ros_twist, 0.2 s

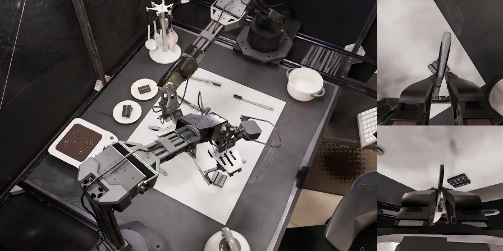R -8 128 69, -55 32 -77, -54 -84 3, 4. L -103 125 84, -12 -6 -99, -81 58 6, 11. Camera -244 589 989, 27 -49 -83, -88 -48 0

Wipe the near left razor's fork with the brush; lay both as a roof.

right_twist: {linear: {x: -0.016, y: 0.022, z: 0.004}, angular: {x: 0.06, y: -0.02, z: 0.02}}
right_gripper: {position: 0.000}
left_twist: {linear: {x: -0.004, y: -0.001, z: 0.000}, angular: {x: 0.00, y: 0.00, z: 0.00}}
left_gripper: {position: 0.000}
